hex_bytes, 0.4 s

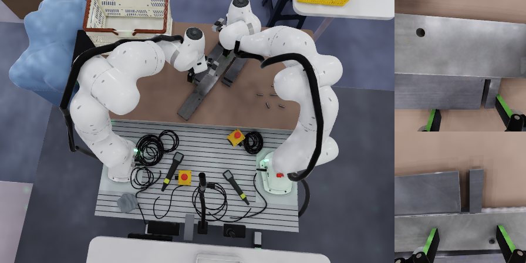R 192 1167 763, 1 100 -1, 57 0 82, 88. L -9 1175 624, -2 100 -1, -34 -1 -94, 88. Camera 1182, 1 97 25, 100 -1 0

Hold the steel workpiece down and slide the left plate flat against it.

7FD8037BF8008008000007B38077EA800800800000
